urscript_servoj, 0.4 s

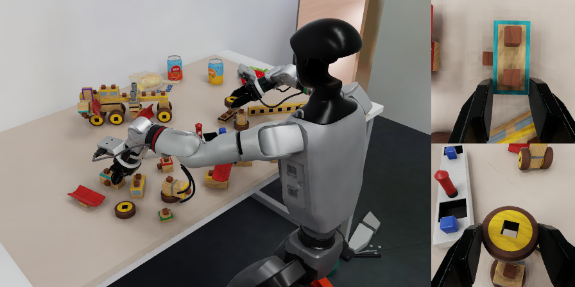R joints -61 -47 31 32 37 29 49, 424 -113 99, 54 68 -50, 78 -62 0, 51. L joints -66 52 -24 55 -68 63 15, 386 329 27, 46 19 -87, 38 -92 1, 31. Camera -525 738 754, 65 -54 -54, -64 -77 -1
servoj([-1.0614, -0.8131, 0.5354, 0.5530, 0.6421, 0.5015, 0.8529]) # right
rq_move(97) # right
servoj([-1.1491, 0.9093, -0.4208, 0.9536, -1.1949, 1.1083, 0.2694]) # left
rq_move(159) # left

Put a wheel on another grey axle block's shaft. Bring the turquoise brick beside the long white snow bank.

servoj([-1.0643, -0.7992, 0.5402, 0.5803, 0.6293, 0.4721, 0.8579]) # right
rq_move(139) # right
rq_move(201) # left
